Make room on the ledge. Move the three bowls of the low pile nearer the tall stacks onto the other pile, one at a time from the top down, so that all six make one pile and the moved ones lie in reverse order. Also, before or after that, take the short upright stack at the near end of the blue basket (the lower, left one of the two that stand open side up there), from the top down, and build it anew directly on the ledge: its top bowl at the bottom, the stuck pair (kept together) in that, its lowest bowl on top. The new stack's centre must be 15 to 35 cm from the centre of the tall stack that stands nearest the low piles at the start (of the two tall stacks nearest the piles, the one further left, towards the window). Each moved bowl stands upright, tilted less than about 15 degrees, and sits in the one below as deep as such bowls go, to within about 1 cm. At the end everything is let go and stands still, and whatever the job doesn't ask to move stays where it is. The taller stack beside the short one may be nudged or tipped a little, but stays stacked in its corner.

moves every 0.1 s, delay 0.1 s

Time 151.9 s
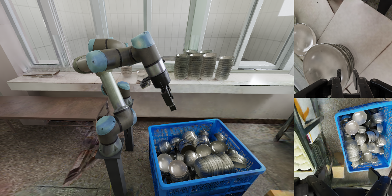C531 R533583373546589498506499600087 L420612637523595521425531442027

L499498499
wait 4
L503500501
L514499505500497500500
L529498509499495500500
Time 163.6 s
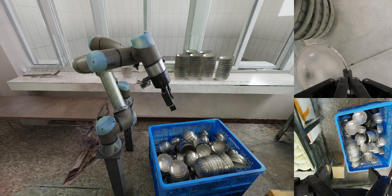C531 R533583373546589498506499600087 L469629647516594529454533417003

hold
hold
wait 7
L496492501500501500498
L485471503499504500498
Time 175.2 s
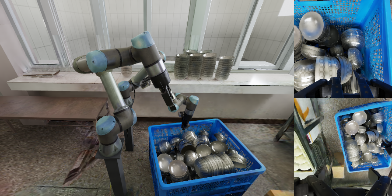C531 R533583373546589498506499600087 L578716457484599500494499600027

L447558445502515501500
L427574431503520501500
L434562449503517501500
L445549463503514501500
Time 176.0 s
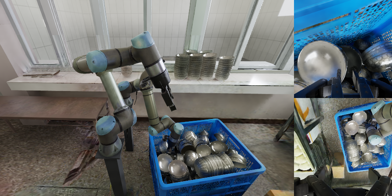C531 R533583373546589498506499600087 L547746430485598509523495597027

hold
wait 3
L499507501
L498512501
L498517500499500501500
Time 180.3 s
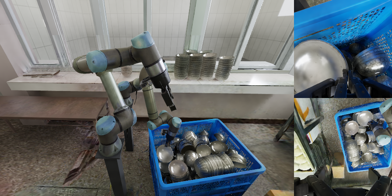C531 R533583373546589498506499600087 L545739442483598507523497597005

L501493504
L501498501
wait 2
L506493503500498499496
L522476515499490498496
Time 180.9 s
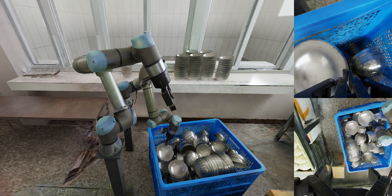C531 R533583373546589498506499600087 L546737444483598506521497598005

L543451535499480497496
L561427560498469495496
L569407584498460494496
L546435562499472496496
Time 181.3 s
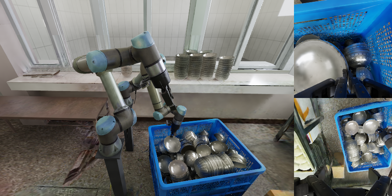C531 R533583373546589498506499600087 L564716462487599500489499599005

L543426578498468496496
L537414601498462495496
L533421593498465494496
L517421600499465494496
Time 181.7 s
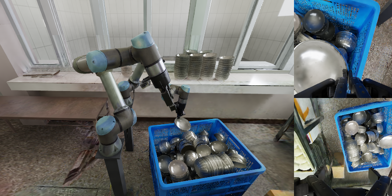C531 R533583373546589498506499600087 L578686495495600494447503584005

L501416614499461494496
L501423604499464495496
L485430598498466495496
L471432599498465495496
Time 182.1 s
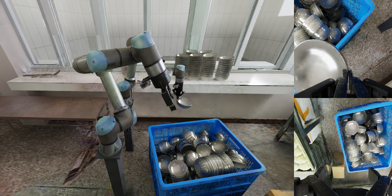C531 R533583373546589498506499600087 L578664526503600492419507559005

L473438588498469495496
L466449572499473496496
L462457563499475496496
L453448574499470495496
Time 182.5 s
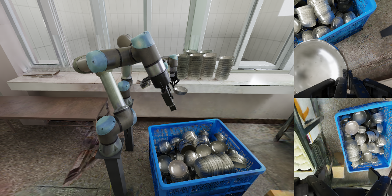C531 R533583373546589498506499600087 L565640559512599494403514521005

L468469543499481497496
L485486519500492499496
L496497504
hold
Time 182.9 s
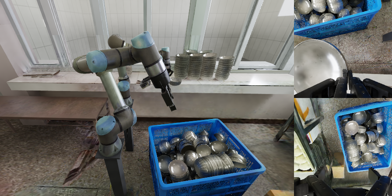C531 R533583373546589498506499600087 L557633570516599496401516505005

hold
hold
L487499523501490499496
L456496570503470497496
L423493609505451495496
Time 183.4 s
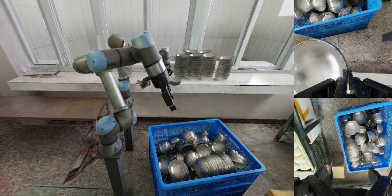C531 R533583373546589498506499600087 L553632578517599499402517493005

L422493598505454496496
L455496551503474498496
L487499514501492499496
hold
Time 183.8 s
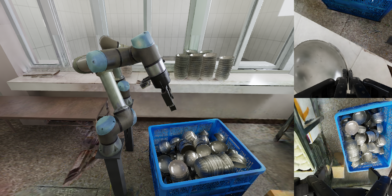C531 R533583373546589498506499600087 L533631602519598511413521456005

hold
hold
hold
L500506500
L500512500499500500496
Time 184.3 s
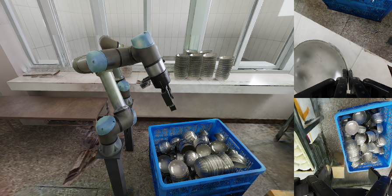C531 R533583373546589498506499600087 L533632602519598511413522456005

L500517500
L500516500
L500515500499500501496
L500510500
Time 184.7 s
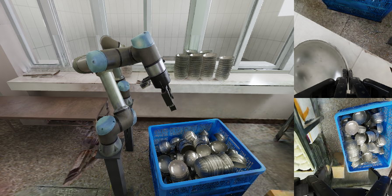C531 R533583373546589498506499600087 L533637602519598510413521456005

L500509500
L500508500
L500507500500500500522
L500504500500500500522
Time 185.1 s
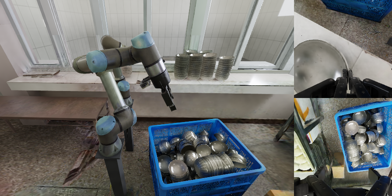C531 R533583373546589498506499600087 L533639602519598509413521455010

L500501500500500500522
L500501500500500501511
hold
hold
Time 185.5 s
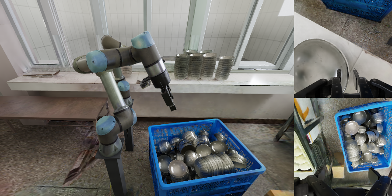C531 R533583373546589498506499600087 L533640602518598509413521455026

hold
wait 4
L499494499
L498488499
L498483499
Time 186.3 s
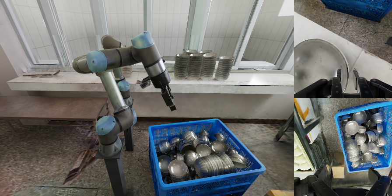C531 R533583373546589498506499600087 L533637602518598509413520455026

L498483499
L498483499
L497483499
L498489500
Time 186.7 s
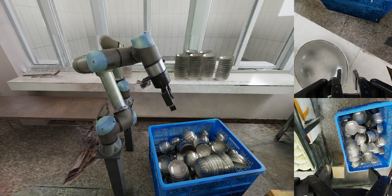C531 R533583373546589498506499600087 L532632602518598509413520455026

L499495500
hold
hold
L512494490500505500500
L534485471499515500500
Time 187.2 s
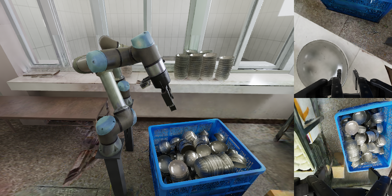C531 R533583373546589498506499600087 L534630600518598509411520458026

L543481461498520501500
L528488473498513501500
L508497491499504501500
hold
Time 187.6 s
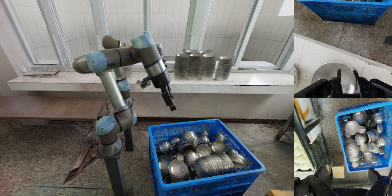C531 R533583373546589498506499600087 L543626592519598504406519471026

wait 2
L505503496500502500500
L519511486500508501500
L541523469500516502500
L561538449500525503500
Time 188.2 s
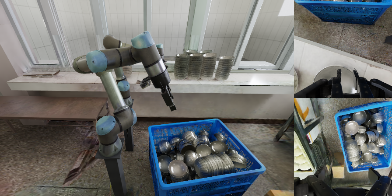C531 R533583373546589498506499600087 L549629588518598503404518479026

L575551427500532503500
L579565404500538504500
L577579381500543505500
L547555417500529504500
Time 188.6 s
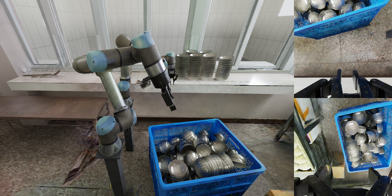C531 R533583373546589498506499600087 L579654552511599496405512528026

L539563404501532503500
L530576384501537503500
L525570394501533503500
L508575392500533504500
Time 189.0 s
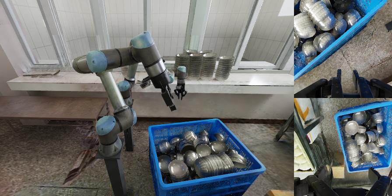C531 R533583373546589498506499600087 L588677517505600493422508562026

L492587379500537504500
L491579390500534504500
L475579398501533504500
L460585398500535504500
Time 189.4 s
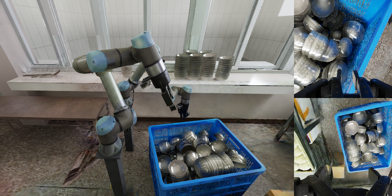C531 R533583373546589498506499600087 L584706478497600493455505589026

L461577408500531503500
L452572424500528503500
L444573429501529503500
L449566437501526503500
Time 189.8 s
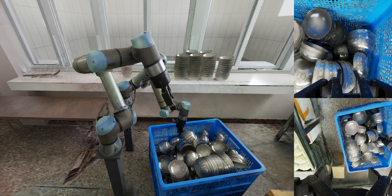C531 R533583373546589498506499600087 L565735447491599496494503600026

L452556453500522502500
L453550462500520502500
L443558458500523502500
L464535477500514502500
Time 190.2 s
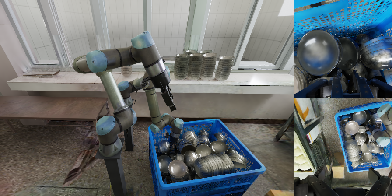C531 R533583373546589498506499600087 L548754433488599499518503598026

L484515491500506501500
L496504498
hold
hold
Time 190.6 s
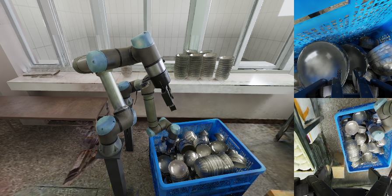C531 R533583373546589498506499600087 L546756432487599500521503598026

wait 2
L499507500500500499500
L499512500500500498500
L498517499
L499516499500500497500
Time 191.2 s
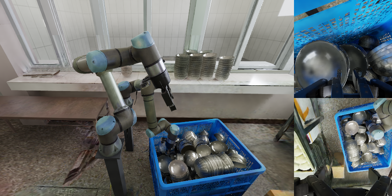C531 R533583373546589498506499600087 L546759432488599500522503598026

L499517499
L499516500500500497500
L498517500
L499511500
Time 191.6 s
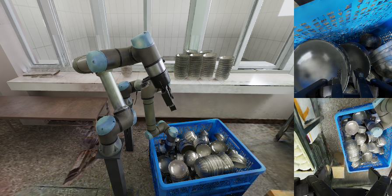C531 R533583373546589498506499600087 L545765432491600500522502598026

L499506500500500499474
L500500500499500499474
L500500500500500499475
L500500500500500500488
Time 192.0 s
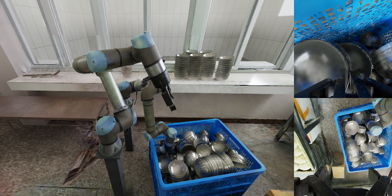C531 R533583373546589498506499600087 L545767432492600500522502598007

L500500500500500500493
L500500499499500500493
L500500499499500500493
hold
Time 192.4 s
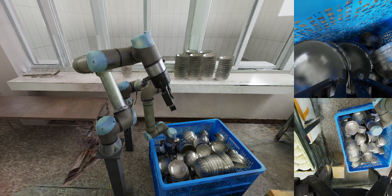C531 R533583373546589498506499600087 L545767432492600500522502598007

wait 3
L500494502
L500489504
L500483506
L501482505
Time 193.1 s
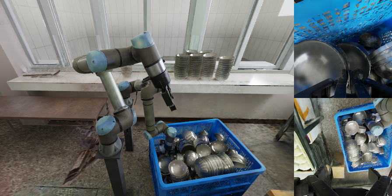C531 R533583373546589498506499600087 L545763434492600499522502598007

L500482506
L500483506
L500483506
L501483506
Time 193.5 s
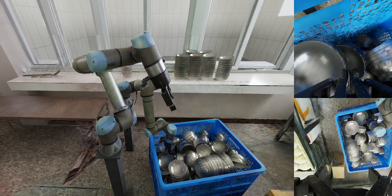C531 R533583373546589498506499600087 L544759436492600500522502598007

L501487504
L501487505
L501487507
L501484510
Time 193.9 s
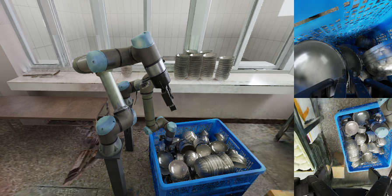C531 R533583373546589498506499600087 L544754438492600499522502598007

L501485510
L501485509
L501485509
L501485510
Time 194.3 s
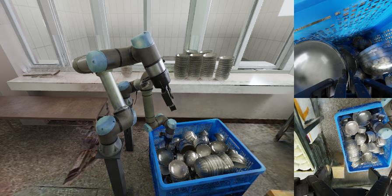C531 R533583373546589498506499600087 L544749442492600499522502598007

L501485510
L501488507
L501493503
L501497501
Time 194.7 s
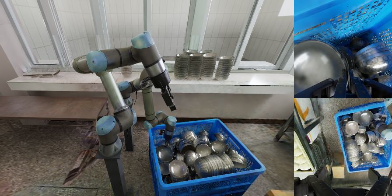C531 R533583373546589498506499600087 L544746444492600499522502598007

L501498500
L501498500
hold
hold
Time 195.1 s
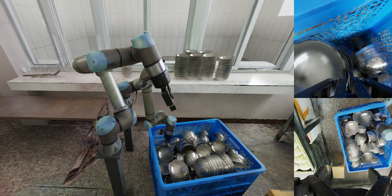C531 R533583373546589498506499600087 L545745444492600499522503598007

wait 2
L502496501
L509485502500496500493
L518468505500492500493
L528449508500488499493
L535432514499485499493
